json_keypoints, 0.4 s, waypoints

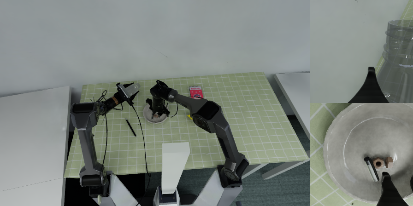R 339 9 57, 4 4 -100, -65 -76 -5, 28. L 492 133 105, 66 -75 -11, -65 -49 -58, 49. Camera -187 35 930, 57 -1 -82, -6 -100 -3
{"right": {"points": [334.0, 5.1, 176.8, 354.1, 27.5, 58.3, 323.3, -8.7, 55.8]}, "left": {"points": [412.9, 222.8, 118.2, 469.3, 116.4, 85.1, 514.4, 150.4, 125.2]}}

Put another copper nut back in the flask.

{"right": {"points": [336.2, 5.9, 144.4, 358.0, 30.2, 26.3, 327.3, -7.9, 23.0]}, "left": {"points": [413.1, 222.8, 118.3, 471.1, 117.6, 86.6, 513.1, 149.2, 123.9]}}
